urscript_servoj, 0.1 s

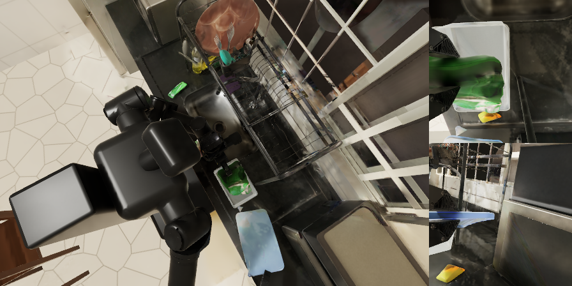R joints 48 -47 -53 -64 -58 60 91, 156 -577 251, 78 59 -22, -5 -29 -96, 11. L joints -12 21 -48 -123 116 32 80, 239 -104 181, 8 -51 -86, -3 -86 51, 41. Camera 118 -183 1310, 12 21 -97, 87 -49 0
servoj([0.8318, -0.8179, -0.9201, -1.1209, -1.0117, 1.0483, 1.5922]) # right
rq_move(229) # right
servoj([-0.2032, 0.3662, -0.8343, -2.1386, 2.0191, 0.5668, 1.3914]) # left
rq_move(153) # left

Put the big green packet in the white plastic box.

rq_move(255) # right
servoj([-0.2001, 0.3600, -0.8433, -2.1165, 1.9929, 0.5638, 1.3737]) # left
rq_move(255) # left
